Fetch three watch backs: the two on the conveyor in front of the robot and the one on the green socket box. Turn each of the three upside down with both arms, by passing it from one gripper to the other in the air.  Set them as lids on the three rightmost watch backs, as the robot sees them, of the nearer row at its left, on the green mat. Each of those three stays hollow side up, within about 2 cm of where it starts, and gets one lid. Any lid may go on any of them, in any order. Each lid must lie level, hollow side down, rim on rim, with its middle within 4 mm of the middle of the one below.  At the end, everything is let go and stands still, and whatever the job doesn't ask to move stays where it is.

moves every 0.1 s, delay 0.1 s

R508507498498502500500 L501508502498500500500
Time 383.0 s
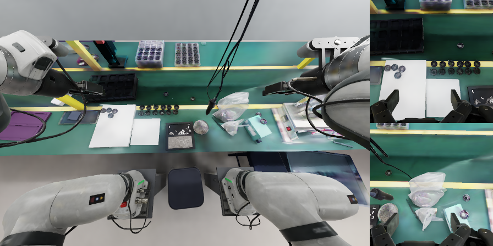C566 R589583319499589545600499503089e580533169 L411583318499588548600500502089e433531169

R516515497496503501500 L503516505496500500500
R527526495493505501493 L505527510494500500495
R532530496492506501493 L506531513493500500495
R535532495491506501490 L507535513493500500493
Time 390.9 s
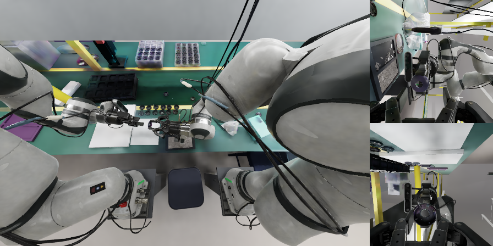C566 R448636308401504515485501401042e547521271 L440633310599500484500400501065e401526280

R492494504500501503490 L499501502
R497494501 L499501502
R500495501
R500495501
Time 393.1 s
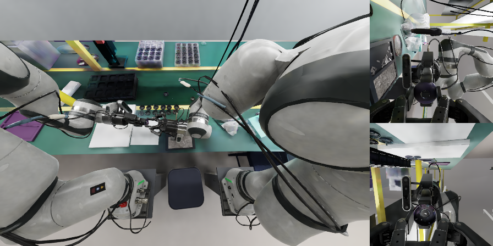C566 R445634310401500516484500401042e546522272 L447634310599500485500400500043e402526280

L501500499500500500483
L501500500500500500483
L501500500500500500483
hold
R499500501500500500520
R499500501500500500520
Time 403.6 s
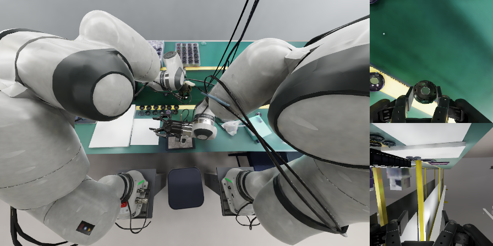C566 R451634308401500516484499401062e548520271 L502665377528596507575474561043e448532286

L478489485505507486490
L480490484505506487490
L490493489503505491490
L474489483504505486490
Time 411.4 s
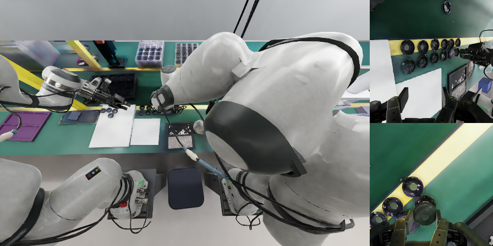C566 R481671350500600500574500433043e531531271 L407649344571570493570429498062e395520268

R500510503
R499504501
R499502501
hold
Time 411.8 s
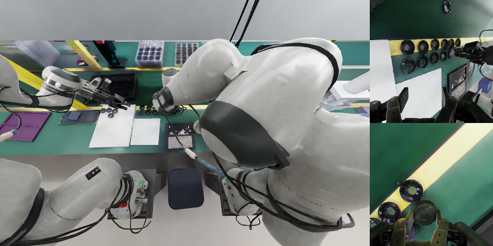C566 R482674351499600500575500433043e530533273 L407649344571570493570429498062e395520268

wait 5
R500502500500501499490
R501503500
R501504500
R501503500
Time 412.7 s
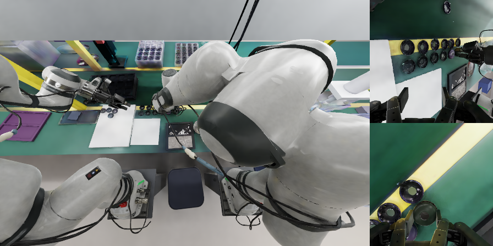C566 R481676351500600500574500433043e529534273 L407649344571570493570429498062e395520268

R500503501
R500504501
R500505501
R500500500
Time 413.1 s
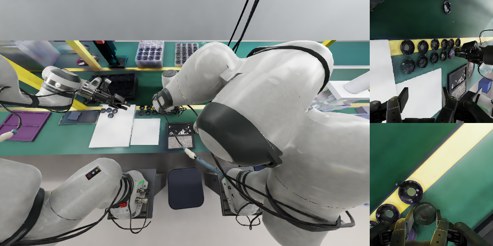C566 R482676351500600500574500433043e529534273 L407649344571570493570429498062e395520268

hold
R500499500
R501499499
hold
R501499499500500500514
R501498499500500500511
R501498499500500500511
hold
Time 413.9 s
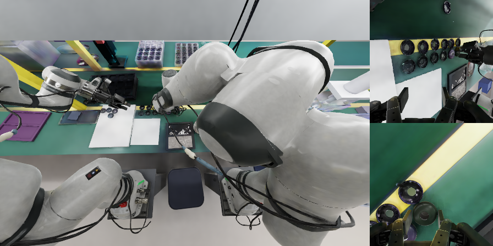C566 R482676351500600500574500433052e529534273 L407649344571570493570429498062e395520268

R501491500
R500484500
R491470492498502504500
R482462484497504507500
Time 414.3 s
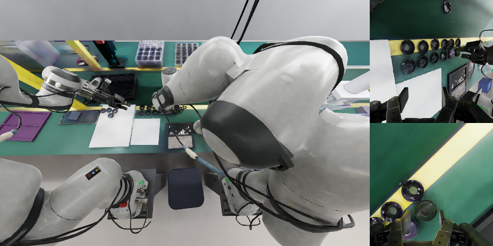C566 R481671351499600500574501432054e531531272 L407649344571570493570429498062e395520268

R465463473495508514500 L506504508500499503500
R456469466493510519500 L512508516501499506500
R455476464492511522505 L521513528502499511500
R460475467493511522505 L524516532503498512500
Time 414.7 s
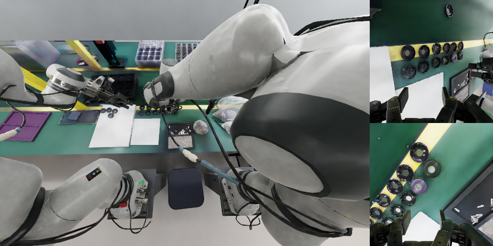C566 R465656339477597493563510423054e538523267 L411651349566574494574433498062e397520269

R467476470493511523505 L525517534503497513500
R472478472493511523500 L524518532503497513500
R480483476493511523500 L525516532503498513500
R483483478493511523500 L527515532503498513500
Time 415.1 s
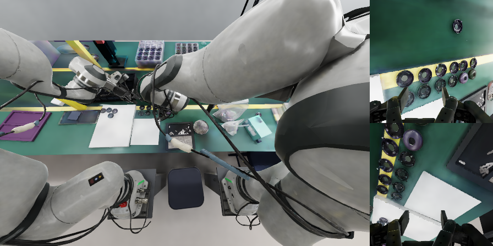C566 R452647327445583490544518412059e545518264 L421658363551586499586449497062e403522275

R488484480493511523500 L528515531503498513500
R491485482493510523500 L528515530503497513500
R495486484493511524500 L530514529503497513500
R497487484493511524500 L530513528503498513500
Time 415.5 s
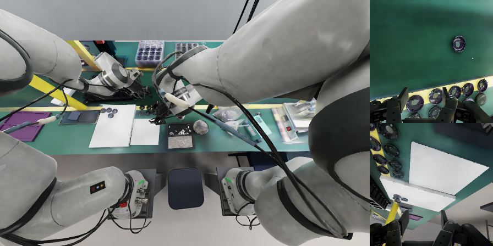C566 R447640318420560493523518404059e550516263 L434664375535594505594465498062e412525283

R501489485494511523500 L532512526503498513500
R503489487494511523500 L532511526503497513500
R506490488494512523500 L533511525503497513500
R508492488494511523500 L535511524503497513500
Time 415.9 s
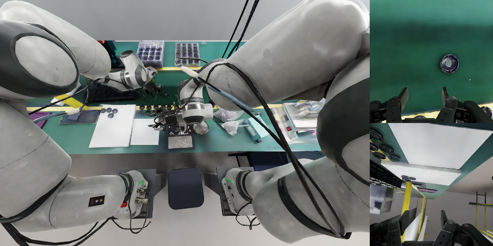C566 R448636312404529503501512401059e552515265 L449669386517598509599483499062e425531289

R507494491495509519500 L529509521503498511500
R505494494495508516500 L523507518503498509500
R503495497497506511500 L512504512501498506500
R502497498499504508500 L508503508501499504500
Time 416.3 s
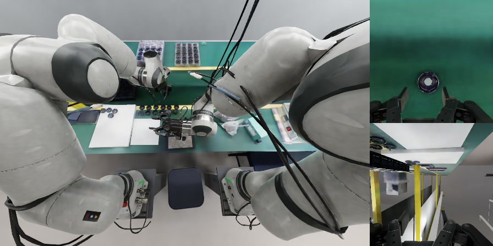C566 R451633308401505514486501401059e552519271 L461673394502599513600498501062e438537293

R501499501499502504500 L503500504
R500499502
R499498501
R499498501
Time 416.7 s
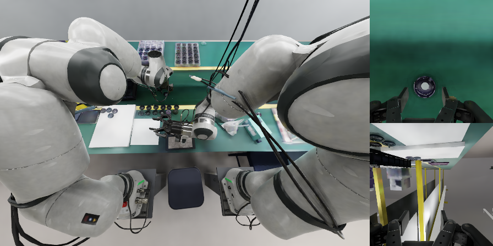C566 R452633308401500516484499401059e551520273 L462673395499599514600500502062e441538294

R499498502
hold
hold
hold
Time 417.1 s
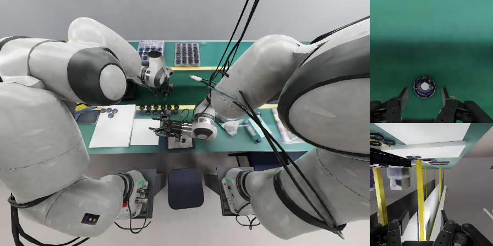C566 R451633308401500516484499401059e551520273 L462673395500599514600500502062e441539294

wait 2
L499508501
L497516502
L498516503500500500495
L499510504500500500495
L501501502
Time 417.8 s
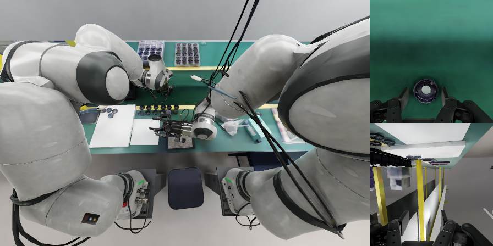C566 R451633308401499516484499401059e551520273 L461678396500599514600500502059e441541296

hold
L500501500500500500468
L500501500500500500468
L500501500500500500471
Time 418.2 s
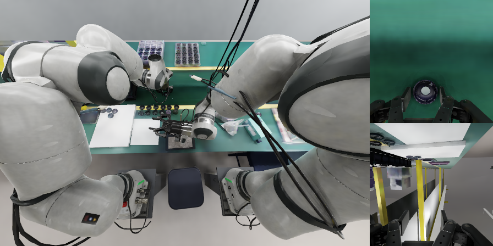C566 R451633308401499516484499401059e551520273 L461678396500599514600500502050e441541296

L500501501500500500481
L500501501500500500482
L500501501500500500482
L500501500500500500482
hold
L500491500
L500482500
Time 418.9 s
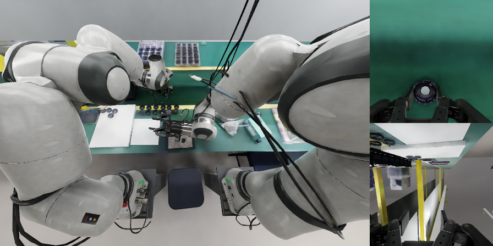C566 R451633308401499516484499401059e551520273 L461678396500599514600500502043e440541296

L497470489497502492490
L495466476495503484490
L489473468495504477490
L490482465495504475490
